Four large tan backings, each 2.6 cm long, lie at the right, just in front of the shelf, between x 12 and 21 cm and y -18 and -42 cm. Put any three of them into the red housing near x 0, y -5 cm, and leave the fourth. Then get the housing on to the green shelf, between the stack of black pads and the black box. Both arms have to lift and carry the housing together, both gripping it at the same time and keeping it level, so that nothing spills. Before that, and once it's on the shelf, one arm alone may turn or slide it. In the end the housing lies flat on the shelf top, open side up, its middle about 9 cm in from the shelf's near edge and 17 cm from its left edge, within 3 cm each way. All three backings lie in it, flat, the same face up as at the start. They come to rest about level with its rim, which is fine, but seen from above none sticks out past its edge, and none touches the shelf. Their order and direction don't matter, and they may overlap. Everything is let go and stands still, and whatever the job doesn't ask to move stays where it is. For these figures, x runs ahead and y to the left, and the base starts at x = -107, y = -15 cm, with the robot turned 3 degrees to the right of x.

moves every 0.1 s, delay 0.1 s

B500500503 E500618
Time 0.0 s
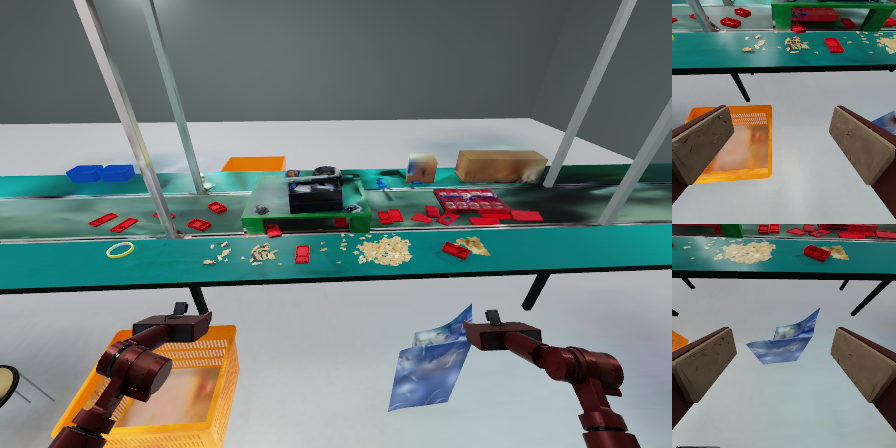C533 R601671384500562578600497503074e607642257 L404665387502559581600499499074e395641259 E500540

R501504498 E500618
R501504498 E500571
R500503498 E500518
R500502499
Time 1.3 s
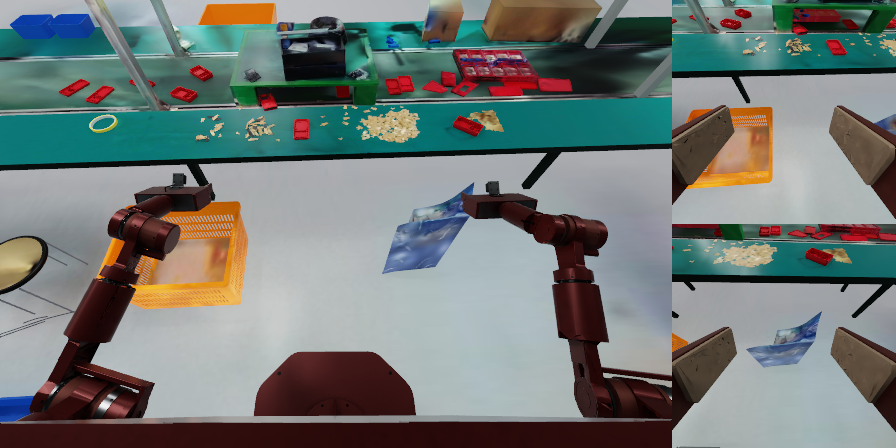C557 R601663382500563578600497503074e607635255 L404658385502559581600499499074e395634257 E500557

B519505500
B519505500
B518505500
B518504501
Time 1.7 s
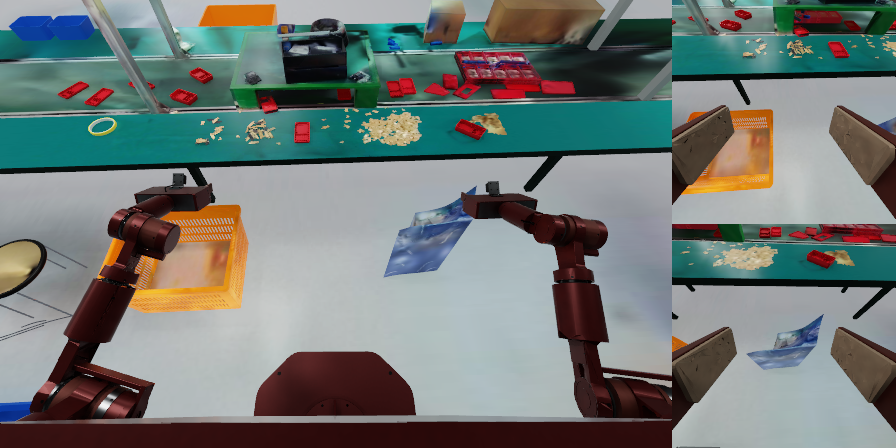C557 R601663382500563578600497503074e607635255 L404658385502559581600499499074e395634257 E500557

B518504501
B518504501
B519505500
B519505500
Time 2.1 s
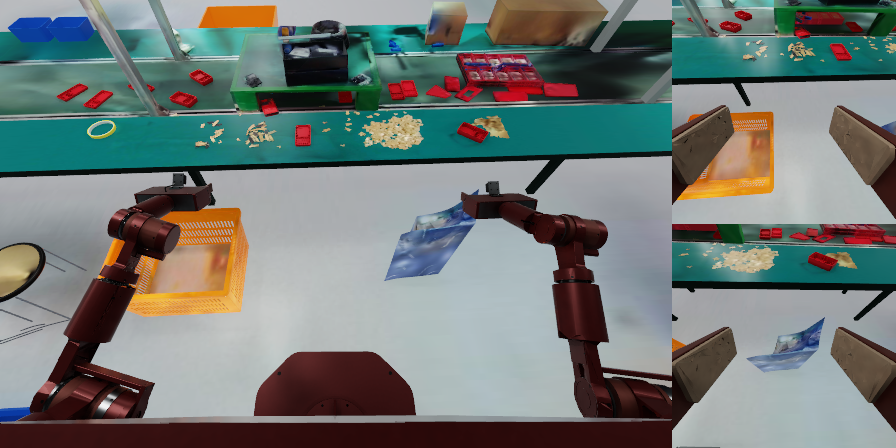C557 R601663382500563578600497503074e607635255 L404658385502559581600499499074e395634257 E500557

B519505501
B519505501
B518504501
B518504501
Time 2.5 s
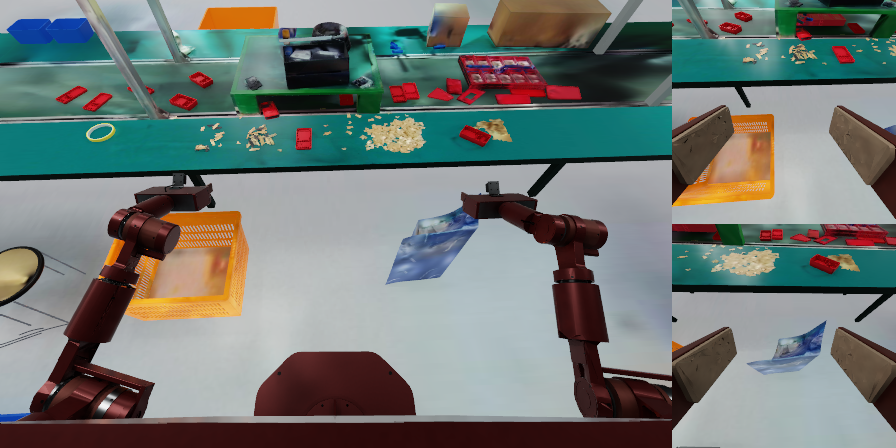C557 R601663382500563578600497503074e607635255 L404658385502559581600499499074e395634257 E500557

B518504500
B518505500
B519505501
B519505501
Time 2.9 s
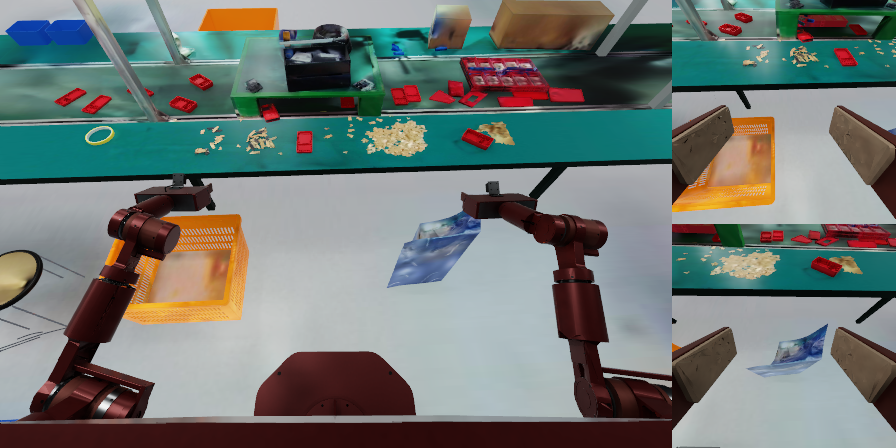C557 R601663382500563578600497503074e607635255 L404658385502559581600499499074e395634257 E500557

B519505501
B518504500
B518504500
B518504501
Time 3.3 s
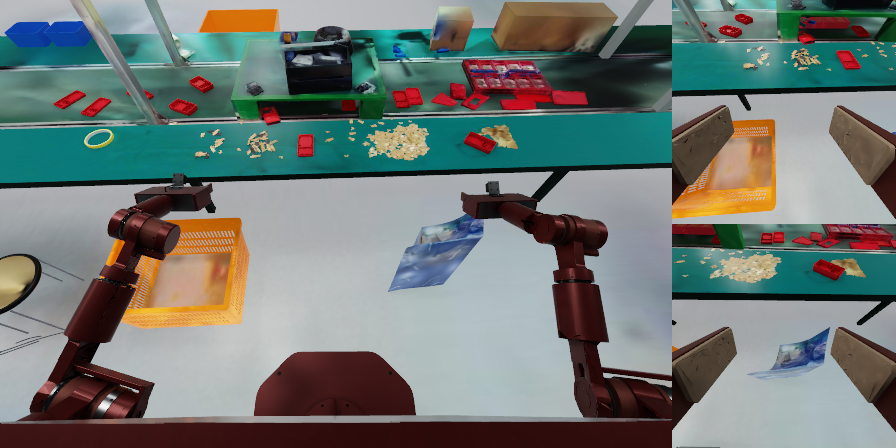C557 R601663382500563578600497503074e607635255 L404658385502559581600499499074e395634257 E500557

B518505501
B519505501
B519505500
B519504500
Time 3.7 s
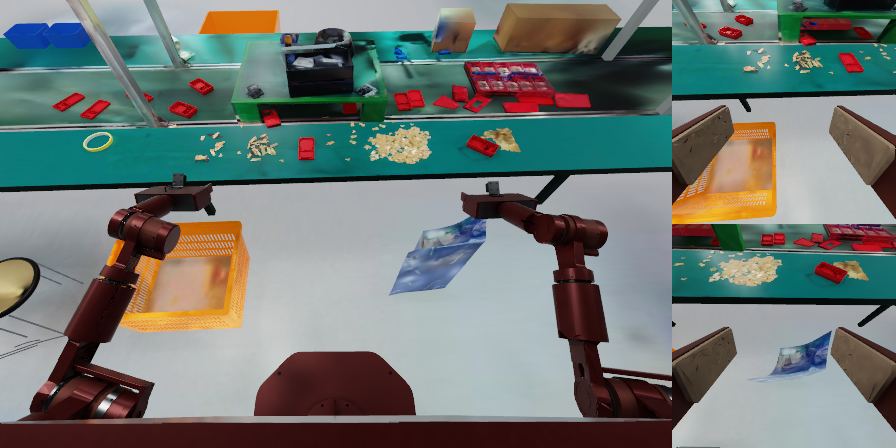C557 R601663382500563578600497503074e607635255 L404658385502559581600499499074e395634257 E500557

B518504501
B518504501
B518505501
B518505500
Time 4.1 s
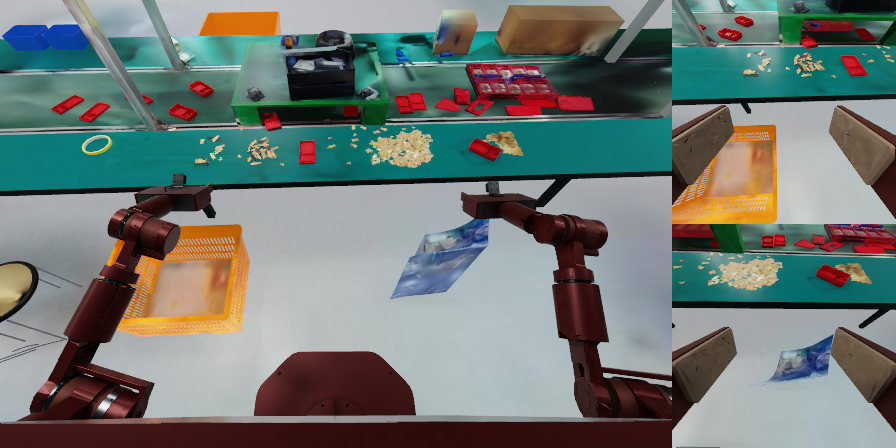C557 R601663382500563578600497503074e607635255 L404658385502559581600499499074e395634257 E500557

B519505500
B519505501
B519504501
B519504501
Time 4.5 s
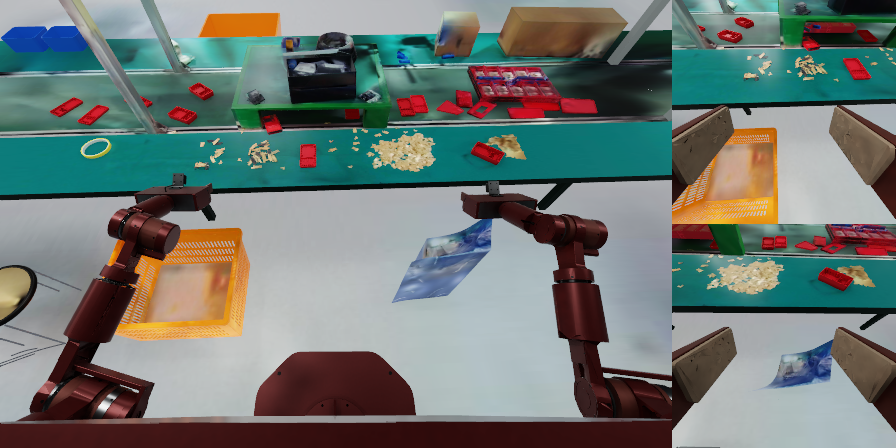C557 R601663382500563578600497503074e607635255 L404658385502559581600499499074e395634257 E500557

B518504501
B518505500
B518505500
B518505501
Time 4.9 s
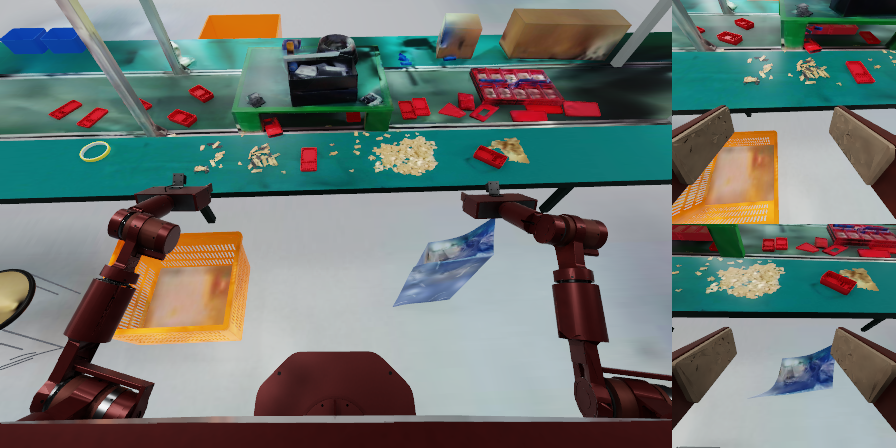C557 R601663382500563578600497503074e607635255 L404658385502559581600499499074e395634257 E500557

B519505501
B519504501
B519504500
B518504500
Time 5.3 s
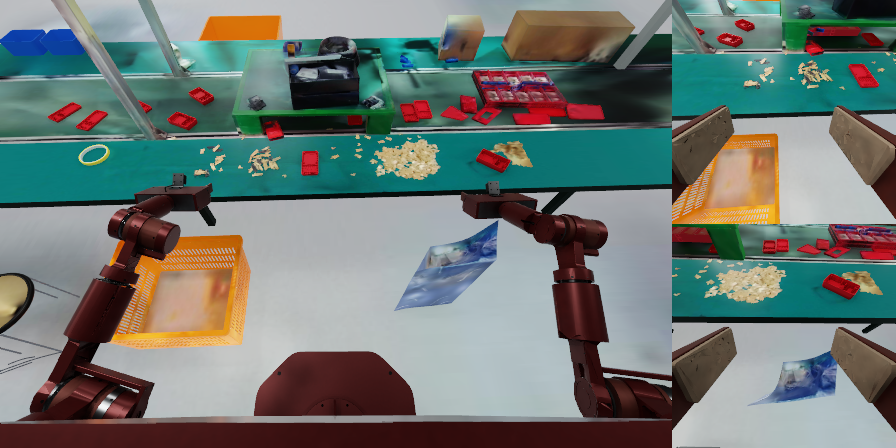C557 R601663382500563578600497503074e607635255 L404658385502559581600499499074e395634257 E500557

B518505501
B518505501
B518505500
B519504500
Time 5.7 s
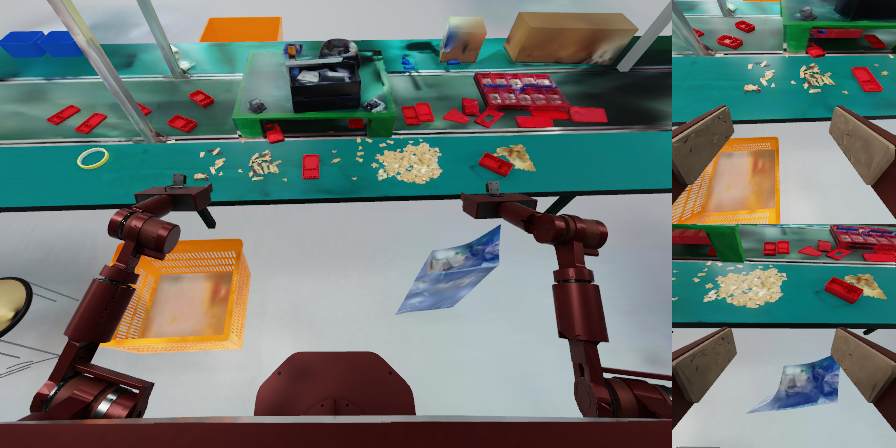C557 R601663382500563578600497503074e607635255 L404658385502559581600499499074e395634257 E500557

B519504501
B519504501
B519505501
B518505500
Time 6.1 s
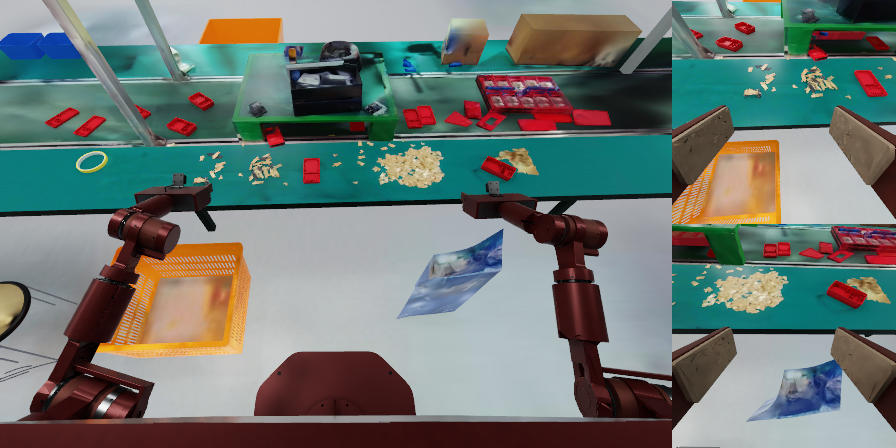C557 R601663382500563578600497503074e607635255 L404658385502559581600499499074e395634257 E500557

B518505500
B518505501
B518504501
B519504501
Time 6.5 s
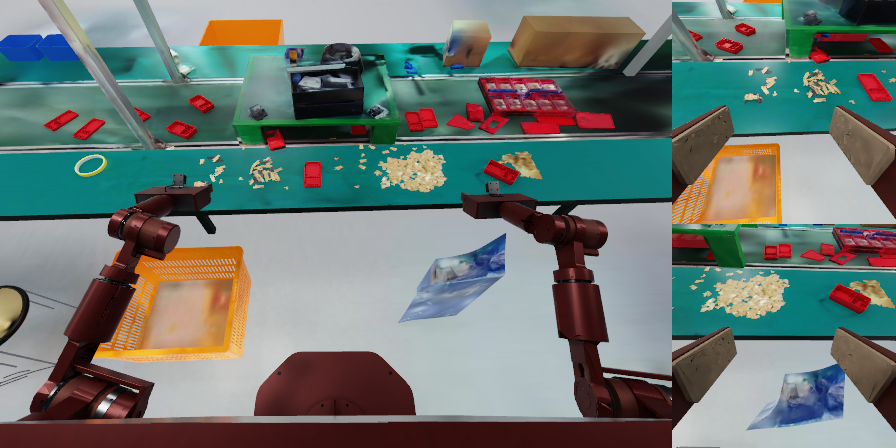C557 R601663382500563578600497503074e607635255 L404658385502559581600499499074e395634257 E500557

B519504500
B519505500
B518505501
B518505501
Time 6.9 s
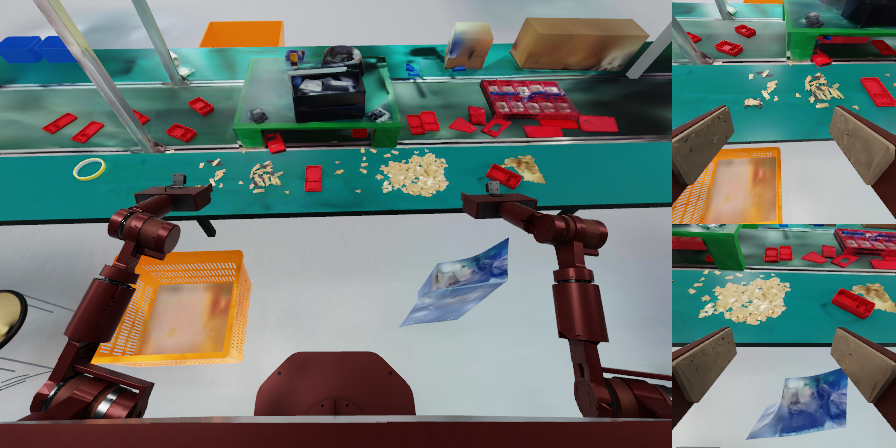C557 R601663382500563578600497503074e607635255 L404658385502559581600499499074e395634257 E500557

B518505501
B518504500
B519504500
B519504501
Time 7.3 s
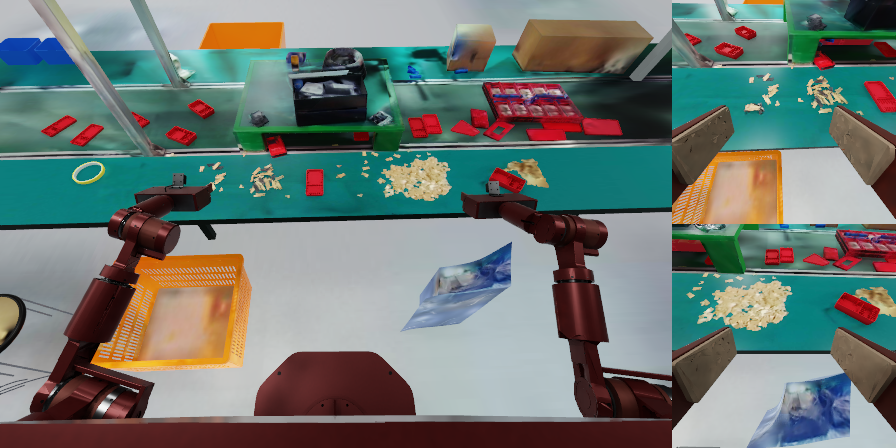C557 R601663382500563578600497503074e607635255 L404658385502559581600499499074e395634257 E500557

B519505501
B519505501
B518505500
B518504500
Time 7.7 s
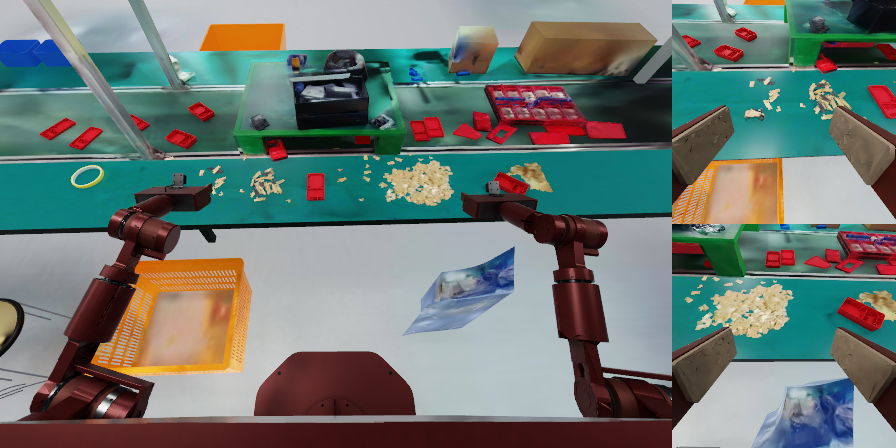C557 R601663382500563578600497503074e607635255 L404658385502559581600499499074e395634257 E500557

B518504501
B518504501
B519505501
B519505500
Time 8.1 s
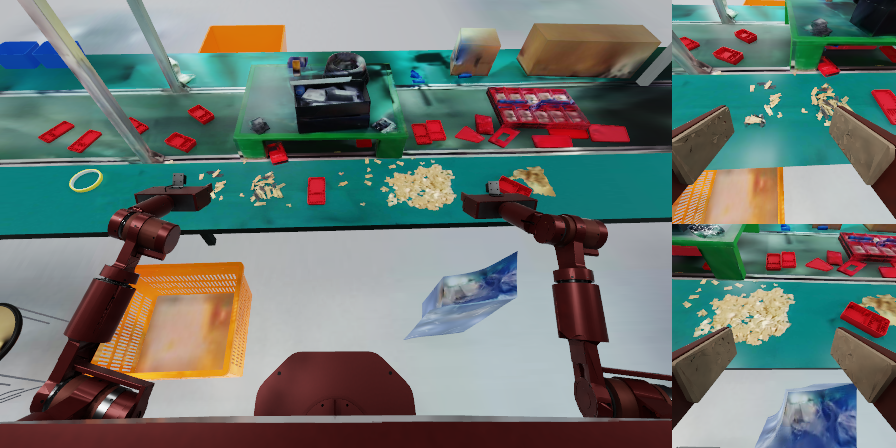C557 R601663382500563578600497503074e607635255 L404658385502559581600499499074e395634257 E500557

B519505500
B519505501
B518504501
B518504501
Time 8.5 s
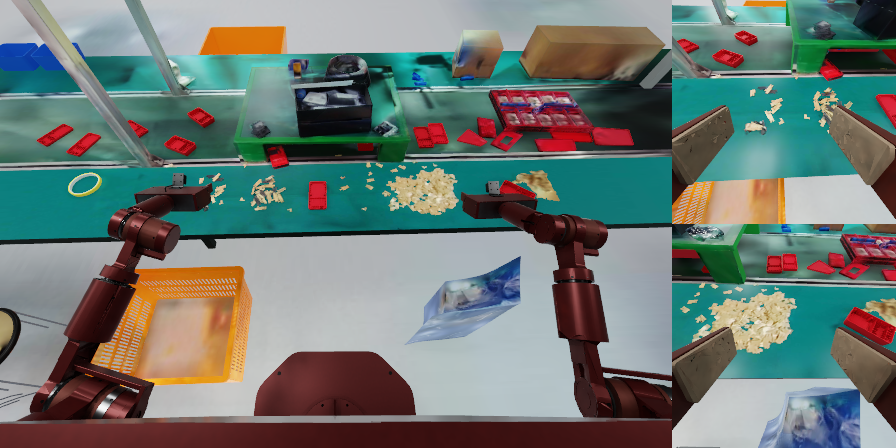C557 R601663382500563578600497503074e607635255 L404658385502559581600499499074e395634257 E500557

B518504500
B518505500
B519505500
B519505501
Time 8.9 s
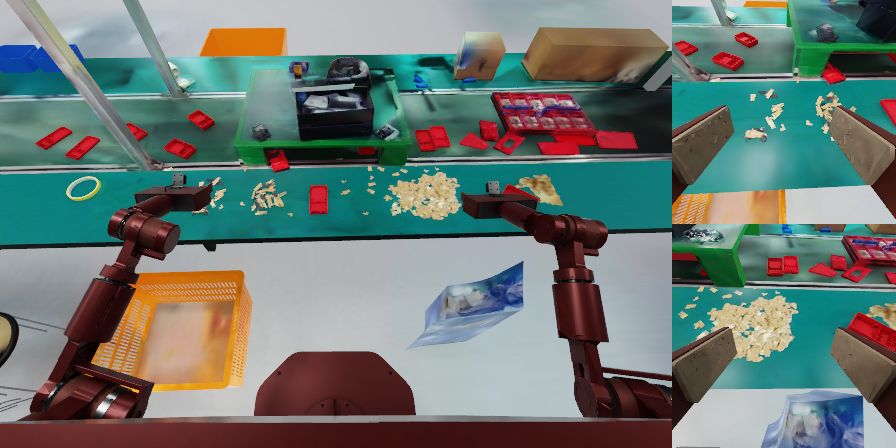C557 R601663382500563578600497503074e607635255 L404658385502559581600499499074e395634257 E500557

B519504501
B518504501
B518504500
B518505500
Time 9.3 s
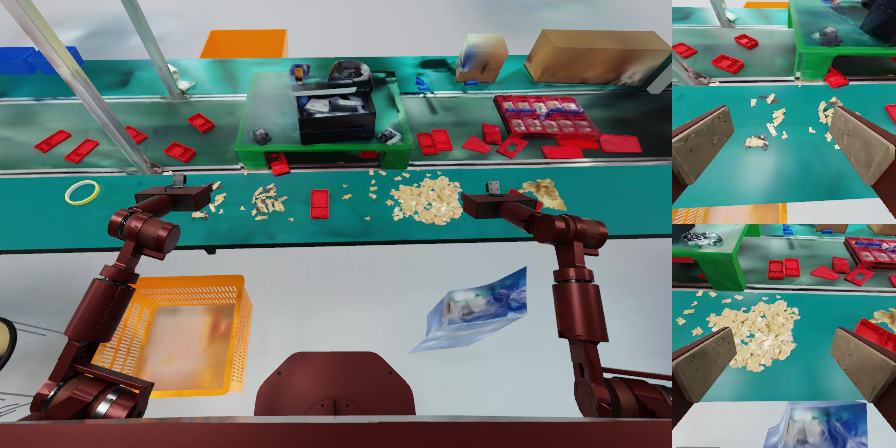C557 R601663382500563578600497503074e607635255 L404658385502559581600499499074e395634257 E500557

B518505501
B519505501
B519505501
B519504500
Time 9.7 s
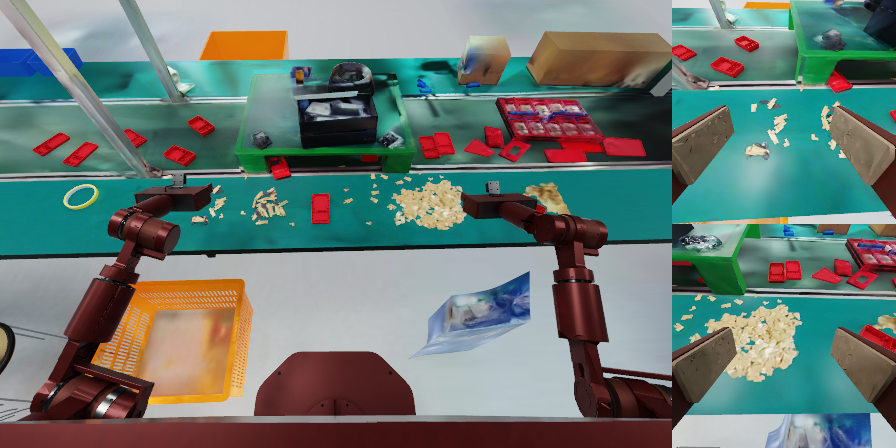C557 R601663382500563578600497503074e607635255 L404658385502559581600499499074e395634257 E500557

B519504500
B518504501
B518505501
B518505501
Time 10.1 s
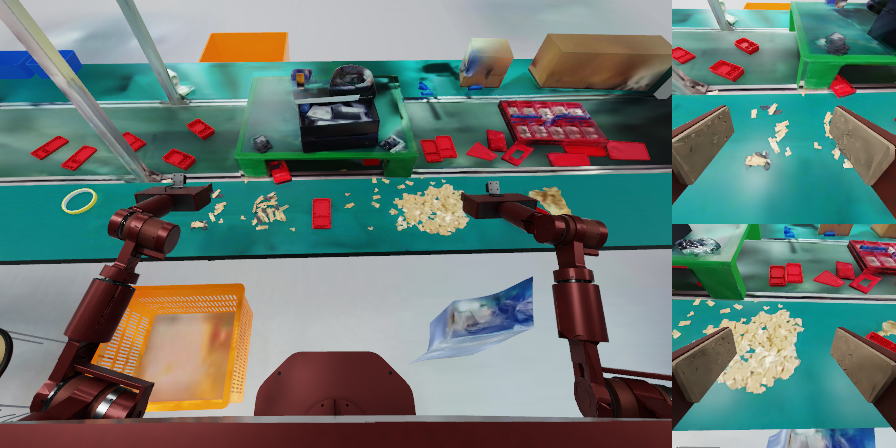C557 R601663382500563578600497503074e607635255 L404658385502559581600499499074e395634257 E500557

B518505500
B519505500
B519504501
B519504501
